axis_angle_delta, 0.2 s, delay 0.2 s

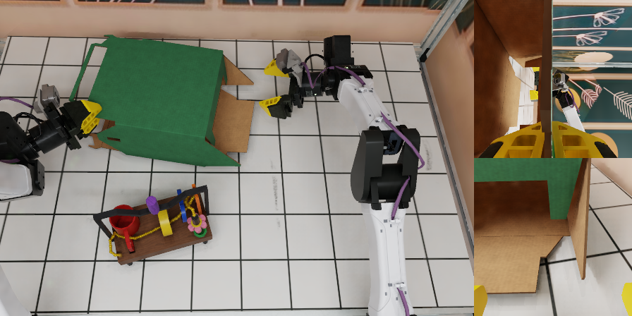R 580 -130 59, 17 92 -35, 98 -18 0, 92. L 473 244 124, 58 -81 0, 1 0 100, 3. Camera 1 -4 859, 44 -5 -90, -3 -100 5

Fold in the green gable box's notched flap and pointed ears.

right position: 0.7 5.1 -1.7; rotation: -0.18 0.98 0.05 0.8; gripper: 9.2
left position: 0.0 0.0 0.0; rotation: -0.15 0.82 0.56 0.1; gripper: 0.0
